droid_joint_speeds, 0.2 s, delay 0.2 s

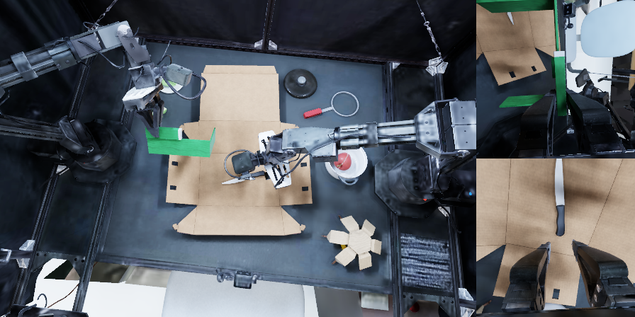R joints 2 14 12 2 54 -21, -17 -35 68, -2 16 -99, 93 36 4, 29. L joints 41 -25 34 -44 95 34, 0 241 241, -67 -27 -69, -72 0 70, 12. Camera -243 30 897, 29 2 -96, 10 -99 1

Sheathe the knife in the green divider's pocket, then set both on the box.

[-0.01, 0.09, -0.05, 0.10, -0.03, -0.10, 0.53, 0.00, 0.00, 0.00, 0.00, 0.00, 0.00, 1.00]
